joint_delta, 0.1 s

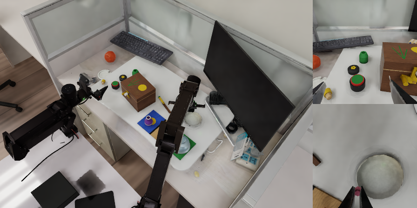R joints 24 130 125 -68 -1 -11, 461 -89 70, 21 13 -97, 57 -82 2, 9. L joints 3 0 2 -3 0 -1, 244 314 127, 100 5 -7, 5 -100 3, 87. Camera -150 -491 1063, 43 43 -79, 71 -70 0

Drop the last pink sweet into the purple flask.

R556430465458481436494
